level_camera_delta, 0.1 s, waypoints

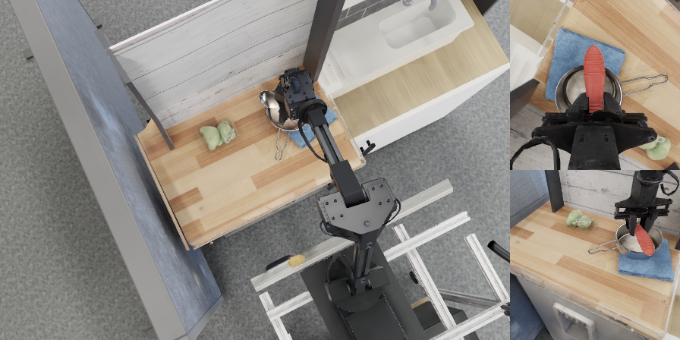R 70 991 291, -1 100 -1, -49 -1 -87, 21. Camera 1053, 0 99 17, 100 0 0

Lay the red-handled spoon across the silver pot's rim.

R503513504502501501479
